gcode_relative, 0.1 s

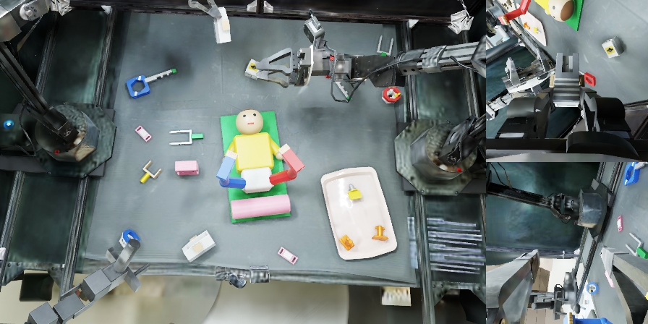R 125 -4 203, -1 100 -7, 18 -7 -98, 56. L 255 105 217, -35 -79 -51, 66 18 -73, 31. Camera -292 25 909, 28 0 -96, 5 -100 1

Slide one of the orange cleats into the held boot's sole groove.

T1 G91 G1 X-12.5 Y4.1 Z2.8 A-1.5 B0.4 C0.5 S57.2
T2 G91 G1 X-0.3 Y0.0 Z-0.5 A0.0 B0.0 C0.0 S0.0
